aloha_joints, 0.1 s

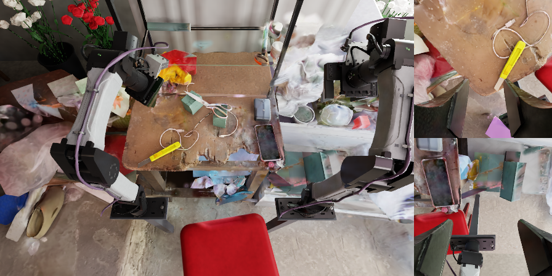R joints -11 87 110 -86 -4 -10, 281 -358 300, 46 -1 -89, 1 -100 1, 87. L joints -7 89 99 -75 10 28, 317 257 250, 40 -22 -89, -60 -80 -7, 46. Camera -164 37 855, 48 2 -88, 1 -100 -2
[-0.124, 1.548, 1.735, -1.310, 0.173, 0.495, 0.53, -0.193, 1.511, 1.924, -1.507, -0.077, -0.183, 1.00]

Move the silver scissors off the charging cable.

[-0.203, 1.617, 1.726, -1.256, 0.241, 0.668, 0.52, -0.193, 1.511, 1.924, -1.507, -0.077, -0.183, 1.00]
